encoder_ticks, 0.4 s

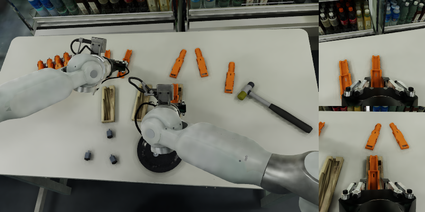R joints -1 50 -57 102 109 -13 65, 568 -117 29, 62 -1 -79, -1 -100 0, 33. L joints -16 -69 76 -62 -116 21 -31, 736 79 15, 60 -12 -79, -20 -98 0, 26. Camera 154 -205 872, 42 15 -90, 6 -99 -13
2033,2613,1398,3208,3293,1900,2791,33,1862,1258,2916,1338,734,2285,1697,26

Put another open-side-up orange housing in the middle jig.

2035,2604,1402,3234,3301,1901,2811,28,1862,1258,2917,1338,733,2284,1697,12
